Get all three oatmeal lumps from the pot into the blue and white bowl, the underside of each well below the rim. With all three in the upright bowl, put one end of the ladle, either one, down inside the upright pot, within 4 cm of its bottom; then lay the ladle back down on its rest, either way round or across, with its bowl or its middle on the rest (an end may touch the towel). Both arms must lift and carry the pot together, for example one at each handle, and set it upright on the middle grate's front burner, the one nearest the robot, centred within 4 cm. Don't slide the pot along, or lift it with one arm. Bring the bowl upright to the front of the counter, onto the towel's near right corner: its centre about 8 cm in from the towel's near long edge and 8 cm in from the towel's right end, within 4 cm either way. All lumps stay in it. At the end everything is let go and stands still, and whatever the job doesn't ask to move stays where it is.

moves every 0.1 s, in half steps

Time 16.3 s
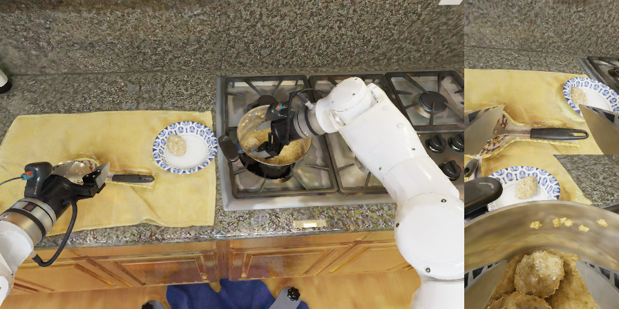C556 R518670374434572520530500596074e577600282 L421648343515542589598485491086e392648204

R498534499
R498532499
R497530498500500500488
R498528496500500500488
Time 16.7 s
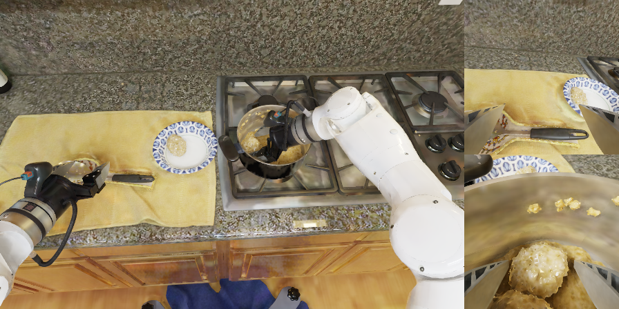C556 R518676373434572520530500595066e576602282 L421648343515542589598485491086e392648204

R498516496500500500460
R501506498500500500460
R502500501500500500460
R502500501500500500462
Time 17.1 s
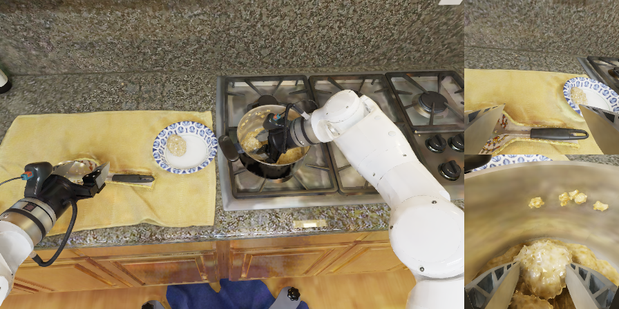C556 R518677373434572520530500595039e577603282 L421648343515542589598485491086e392648204

R502500501500500500462
R500500500500500500462
R500474500
R500448500
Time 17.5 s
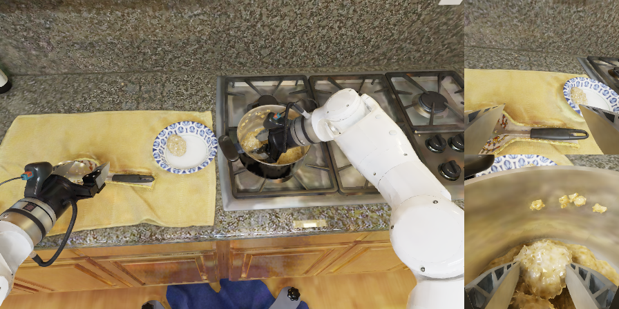C556 R518677373434573520530501596039e577603282 L421648343515542589598485491086e392648204

R507416500
R513404499
R514412500
R514426500
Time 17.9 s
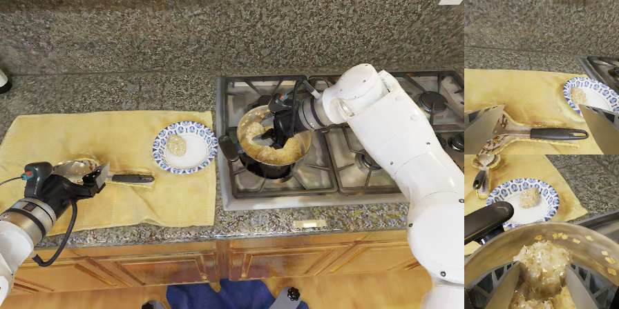C556 R519658372434572520529500596039e578594280 L421648343515542589598485491086e392648204

R512462501
R505486503
hold
hold
R492476502501512496490
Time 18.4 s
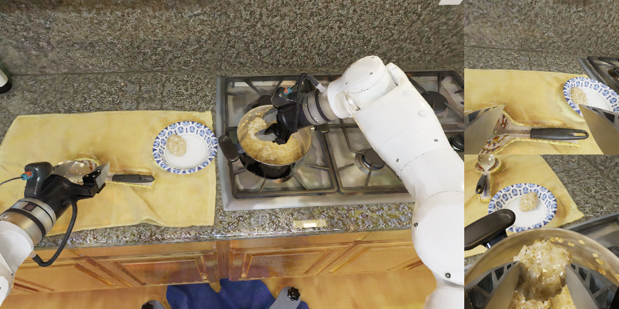C556 R520655373435573522532500595039e578591279 L421648343515542589598485491086e392648204

R481450504501524491490
R452434504504528491490
R435448507502530489490
R423470504501530488490
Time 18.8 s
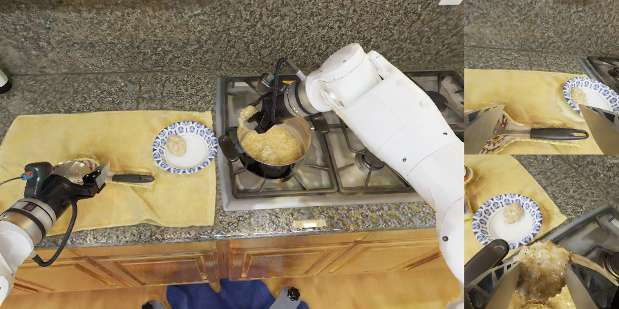C556 R512645376448577536552496585039e578582275 L421648343515542589598485491086e392648204

R419482506502530489490
R445492500502516494490
R444498501502516494490
R442502512501526491490
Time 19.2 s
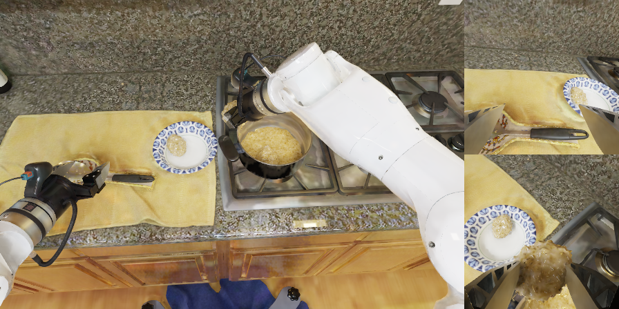C556 R501644378460580545567492574039e570579275 L421648343515542589598485491086e392648204

R433502499500516493490
R440514504501520491490e432492505
R445524511502530489490e412496506
R456522502501518491490
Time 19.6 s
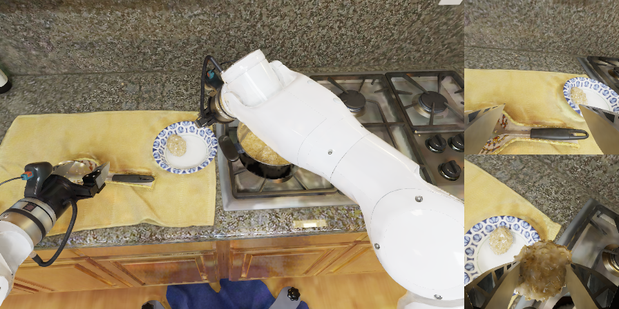C556 R489647379472581551577488562039e557579277 L421648343515542589598485491086e392648204

R466532501500510493490
R472548510497512493490
R456564502494510494490
R462566503496508495490
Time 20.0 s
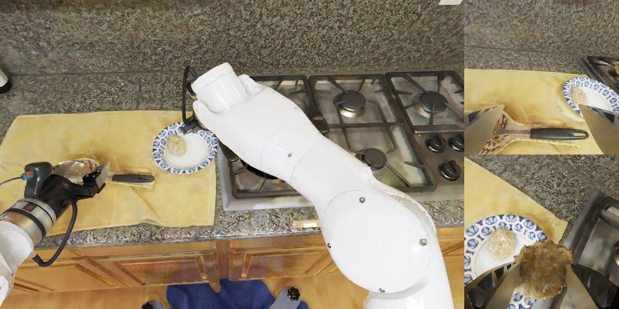C556 R484655380479583552581486557039e547583279 L421648343515542589598485491086e392648204

R472568503496508495490e443538506
R479572503496510495490e445540504
R488544504501506496490
R489544502499506494490
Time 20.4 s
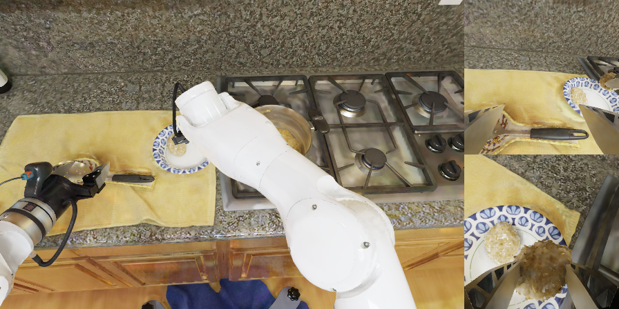C556 R479669380484585551584484552039e537592280 L421648343515542589598485491086e392648204

R489546505499508494490
R484558499496506495490
R490532501
R496522502
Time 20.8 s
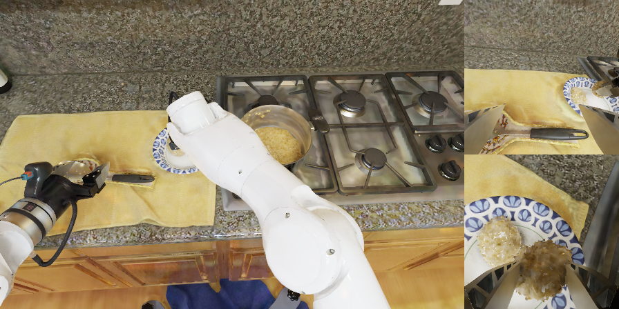C556 R477677381488586550585483549039e531599281 L421648343515542589598485491086e392648204

R498522503
R497528501
R497518501
R497512501
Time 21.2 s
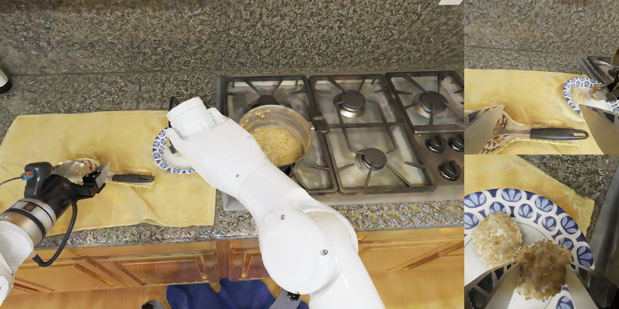C556 R476681381489586550585483549039e530602281 L421648343515542589598485491086e392648204

R499512502
R500516500
R500516500
R500516500
